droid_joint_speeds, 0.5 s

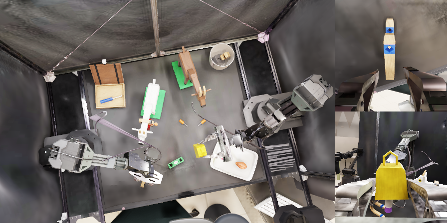R joints 30 -12 61 27 -62 -21, -111 -86 282, -10 98 17, 99 8 7, 50. L joints -23 10 28 -25 56 -71, -204 188 64, -31 18 -93, -51 -86 0, 39. Camera -89 61 1346, 15 -4 -99, -19 -98 1

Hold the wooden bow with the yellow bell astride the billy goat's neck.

[0.00, 0.00, 0.00, 0.00, 0.00, 0.00, 0.45, 0.00, 0.01, 0.00, 0.00, -0.01, 0.00, 0.67]
